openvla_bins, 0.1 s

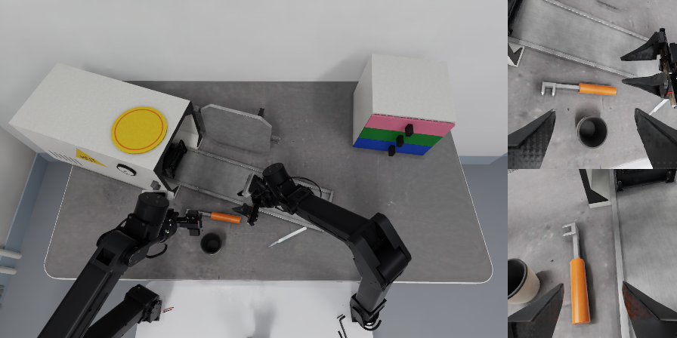R -48 101 937, -80 18 58, 27 -75 61, 53. L -175 122 792, 32 -12 94, 94 -1 -33, 72. Camera 982, 0 -42 -91

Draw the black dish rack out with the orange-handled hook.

121 137 129 139 133 120 154 126 127 124 138 132 137 226
